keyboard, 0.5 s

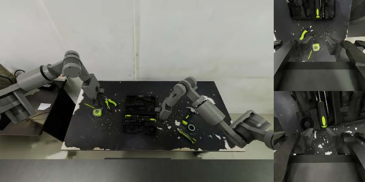R 141 824 368, -16 99 2, 27 2 96, 35. L -220 690 424, 14 99 -1, -7 0 -100, 36. Base. Camera 919, 0 81 59, 100 0 0

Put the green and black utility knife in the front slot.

R> d168 f40 s67 e22 z2 B 0 0 0.1
